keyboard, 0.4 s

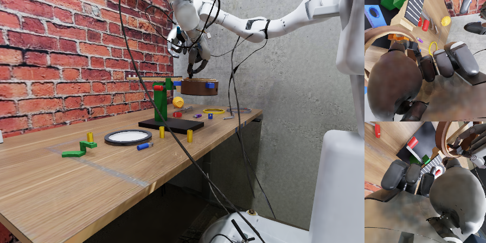R -6 -97 1008, 40 86 -31, 87 -46 -16, 24, tips -63 -146 228, -60 -177 227, -30 -140 134, -6 -137 139, 10 -146 127. L 38 -12 917, -51 74 44, 59 -7 80, 10, tips -54 160 214, -54 180 216, -28 153 120, -7 157 116, 12 161 110. Camera 242, 0 22 98, 100 0 0

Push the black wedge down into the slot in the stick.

R> z2 L> a1 k1 x10
